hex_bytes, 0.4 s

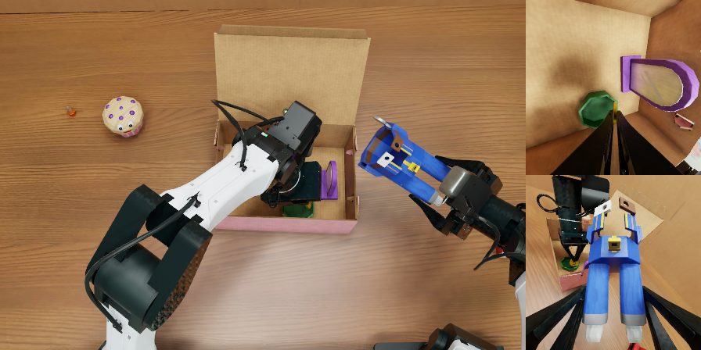R 264 713 258, -66 36 66, 53 -39 75, 65. L 81 849 275, 39 92 0, 92 -39 -6, 3. Camera 902, 0 94 35, 100 0 0

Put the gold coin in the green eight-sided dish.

800800800800800800BA27F97F48027F87FC80DFFF
